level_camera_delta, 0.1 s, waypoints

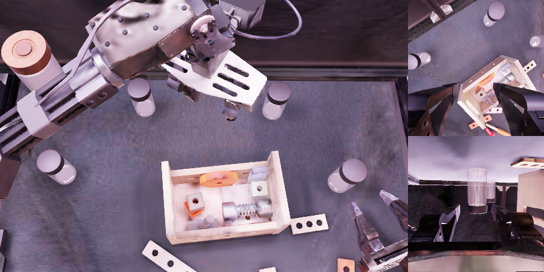R 291 671 136, -34 24 91, -94 -1 -35, 52. L 11 520 255, 14 99 8, 86 -8 -51, 52. Camera 752, 0 93 36, 100 0 0

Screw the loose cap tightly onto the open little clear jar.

done
